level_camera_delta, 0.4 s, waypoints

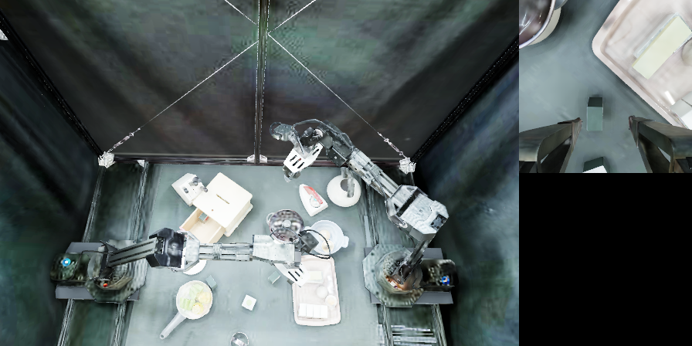R 124 972 466, -29 95 -13, -64 -29 -71, 39. L 105 1138 205, 4 100 0, 69 -3 -72, 45. Camera 1232, 2 90 44, 100 -2 0

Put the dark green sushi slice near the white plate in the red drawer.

R500500500500500500501 L479548494501507499501
